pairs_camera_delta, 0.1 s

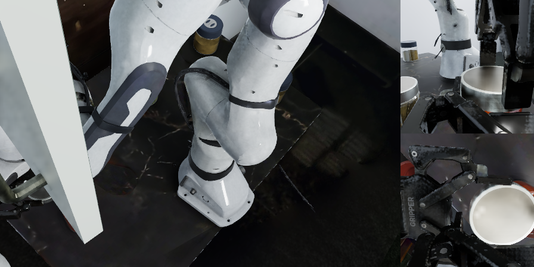R -351 116 860, -15 50 85, 97 -10 23, 88. L -348 116 866, 98 -1 18, 9 86 -50, 76. Camera 1004, 15 -50 -85

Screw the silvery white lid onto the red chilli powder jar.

R: position x=+1 y=+1 z=+5 rotation rx=+0.1 ry=+0.1 rz=-0.2 | L: position x=+0 y=+0 z=+0 grip=-40
